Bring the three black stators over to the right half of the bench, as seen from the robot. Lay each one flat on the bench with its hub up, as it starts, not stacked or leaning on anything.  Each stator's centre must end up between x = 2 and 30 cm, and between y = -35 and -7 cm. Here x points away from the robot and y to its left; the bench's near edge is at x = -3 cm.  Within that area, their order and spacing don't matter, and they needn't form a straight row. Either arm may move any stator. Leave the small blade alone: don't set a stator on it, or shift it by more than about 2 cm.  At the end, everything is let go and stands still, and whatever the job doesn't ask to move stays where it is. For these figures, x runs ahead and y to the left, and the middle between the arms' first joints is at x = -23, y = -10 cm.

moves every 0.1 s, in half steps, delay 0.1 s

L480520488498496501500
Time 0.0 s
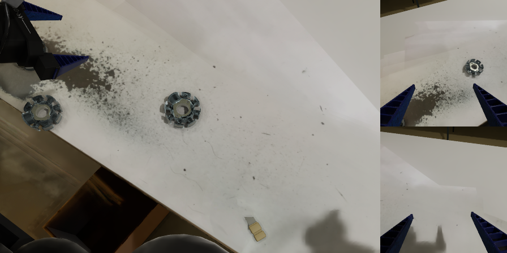C568 R606636272522561576596501472104e579635176 L445636350567560544554501416103e367598261

L461540477496492502500
L437568460492476506500
L420584449489464510500
L415592440486462512500
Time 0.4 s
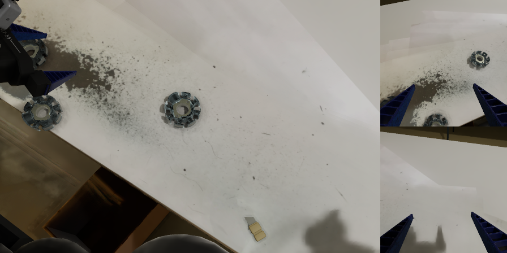C568 R606636272522561576596501472104e579635176 L434646344559563550565500424103e367600251

L414592441486460512500
L418592441485462510500
L420590440485464510500
L439568455492476506500
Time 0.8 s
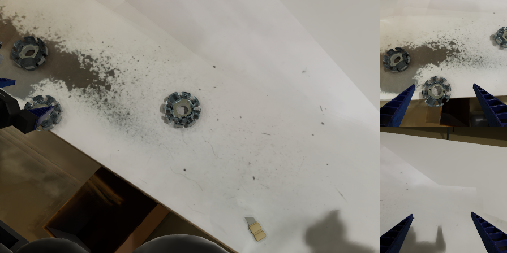C568 R606636272522561576596501472104e579635176 L413667332534574558586500450103e369599232

L459548467496490502500
L476526483
L492510493
hold
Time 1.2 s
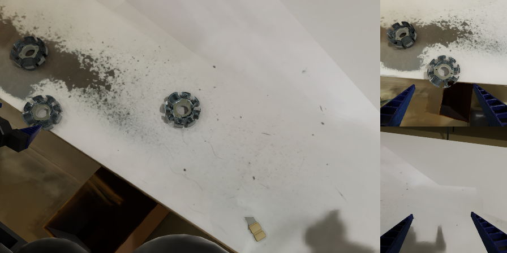C568 R606636272522561576596501472104e579635176 L408673327531575559588500453103e371601227

hold
L505518509
L509536518
L516552528
L517562534
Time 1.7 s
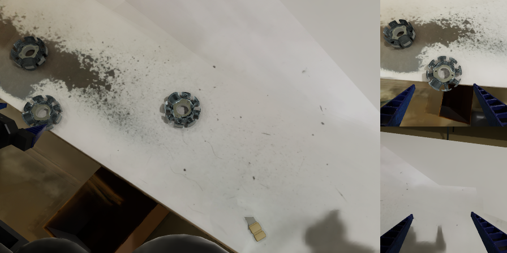C568 R606636272522561576596501472104e579635176 L409680331530575559589501454103e371606230

L517556529
L514546524
L509532518
L506522512
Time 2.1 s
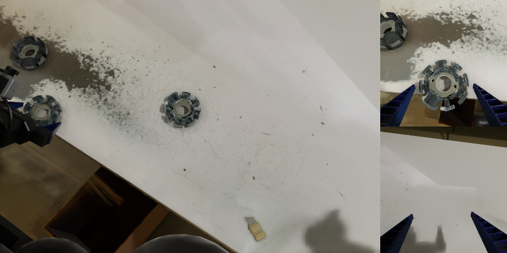C568 R606636272522561576596501472104e579635176 L412689336531575559588500453103e372614236

L504512507500500500460
L502504504500500500460
L498502501500500500460
L498502501500500500460
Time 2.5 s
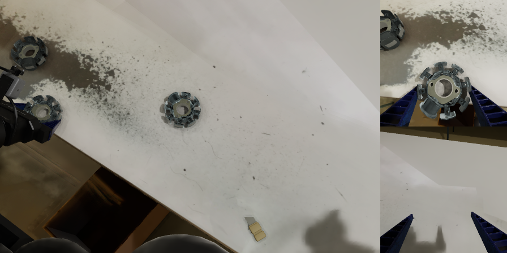C568 R606636272522561576596501472104e579635176 L413691337531575559588500453083e372615238

L500478500498500501460
L500454500498500501460
L527432504
L549428504
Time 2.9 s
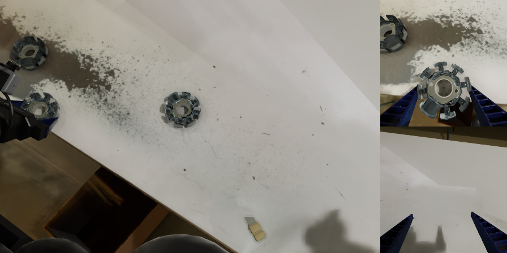C568 R606636272522561576596501472104e579635176 L414684336530576558589499455083e371614238

L559450506
L556476508
L535492502
L514494502
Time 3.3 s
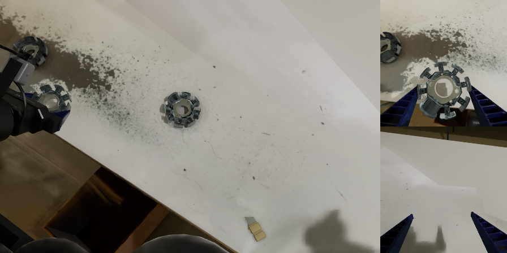C568 R606636272522561576596501472104e579635176 L423678337530576558589500454083e371615241

hold
hold
L531498504
L560498508
L607494511501514497490
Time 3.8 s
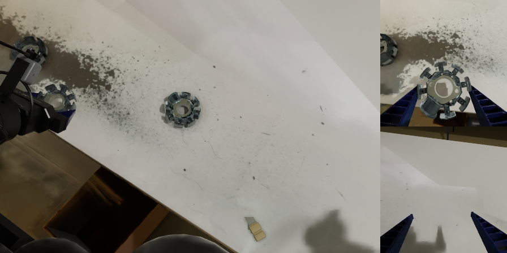C568 R606636272522561576596501472104e579635176 L427678337529576558589500455083e372618244

L631494514502522499490
L643494512504528498490
L647494506501534497490
L642496502501534497490
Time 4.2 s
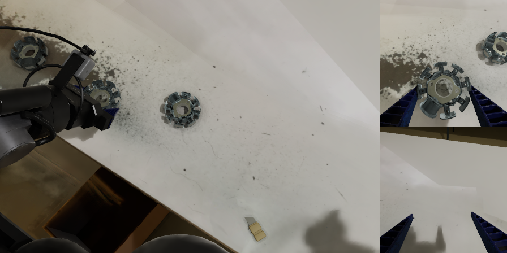C568 R606636272522561576596501472104e579635176 L453678339539576553581500441083e377627262

L640496498502534499490
L639496487500536500490
L641494482502538499490
L637496469502536499490
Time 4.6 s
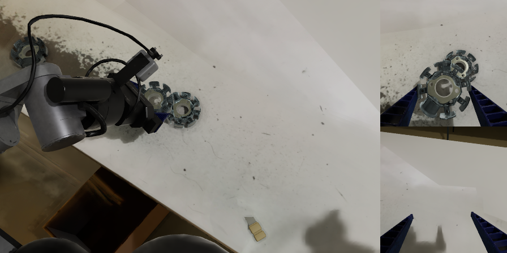C568 R606636272522561576596501472104e579635176 L485678337552576539560500420083e392634284

L633496457501536497490
L629496445501538497490
L625496436500536500490
L619496426500536500490
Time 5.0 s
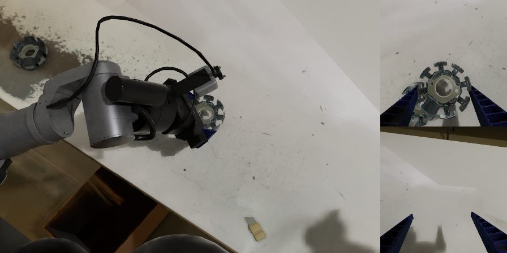C568 R606636272522561576596501472104e579635176 L509678327560575526540500408083e407638294

L614494420502536499490
L605498411500534500490
L602496405499534498490
L597498404501534497490
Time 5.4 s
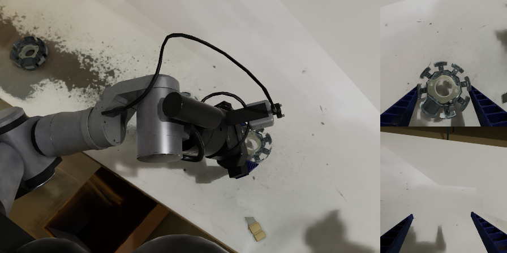C568 R606636272522561576596501472104e579635176 L534678307565575508512500401083e429642298

L592500399502532499490
L589512397500522500490
L586522396500516500490
L564546427500508500490
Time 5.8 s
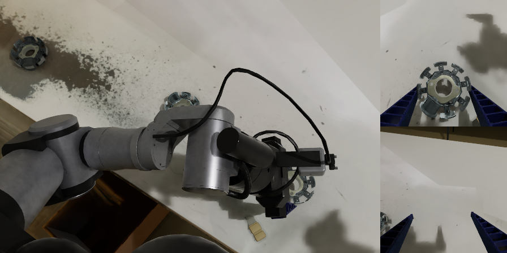C568 R606636272522561576596501472104e579635176 L553680285566575496494500400083e445645294

L547560460
L520554486
L504532491e500498504
L500514500500500500521e497490515
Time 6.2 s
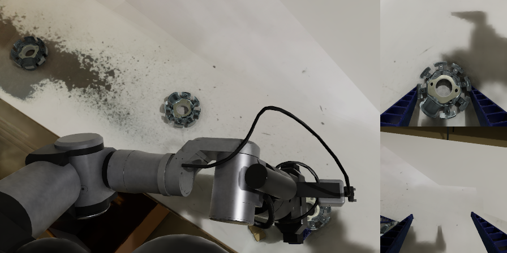C568 R606636272522561576596501472104e579635176 L559690280566575496494500400083e451648290

L501504502500502500521
L502500499500502500516
hold
hold
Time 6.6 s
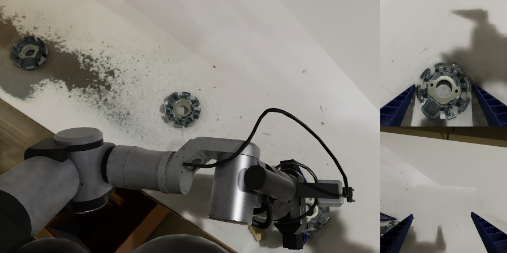C568 R606636272522561576596501472104e579635176 L559691280566575495493500400102e450646291

hold
L485476501
L470452502
L447426516499496498500
L427414528499492498500
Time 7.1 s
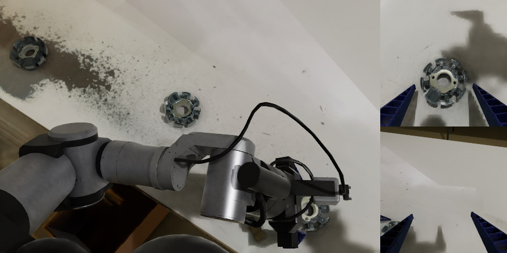C568 R606636272522561576596501472104e579635176 L552682282565576496494500400102e446645294

L412438556500474500500
L406464575499460503500
L399488583498456505500
L402496586499454503500
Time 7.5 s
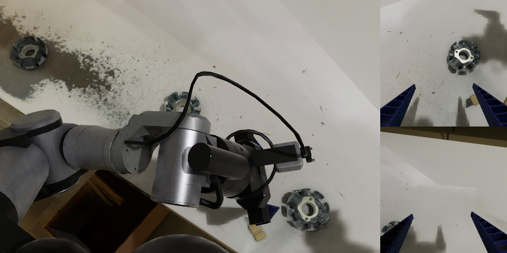C568 R606636272522561576596501472104e579635176 L535674294563577509516499401102e434643297

L397504584497452504500
L394504583498452505500
L393502581498454505500
L391502578497454504500
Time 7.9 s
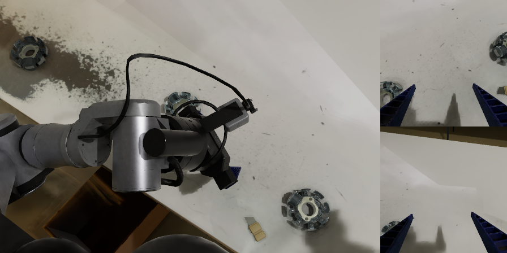C568 R606636272522561576596501472104e579635176 L513674312554579529549499413102e419643295

L391504573497456504500
L392504571498458505500
L416502552499474503500
L441502534500490500500
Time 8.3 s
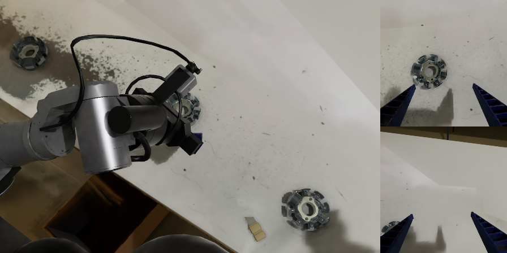C568 R606636272522561576596501472104e579635176 L491675327540581542573500431102e406640292

L469502518e468478498
L490500507e488486506
hold
hold
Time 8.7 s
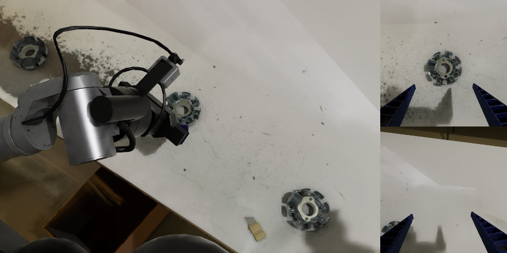C568 R606636272522561576596501472104e579635176 L486675331539581544575500433102e400637290

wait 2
L505516506
L512532514
L522548520
L527558527
